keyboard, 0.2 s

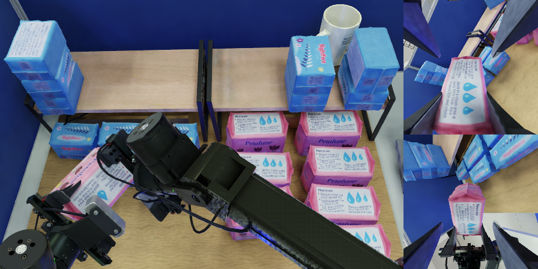R -168 585 301, -66 67 34, 54 74 -41, 88. L -231 616 277, 22 32 92, 53 75 -39, 70. Camera 859, -5 83 55, 100 6 0

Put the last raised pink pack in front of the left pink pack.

R> a14 f10 w4 i2 e2 l1 L> x41
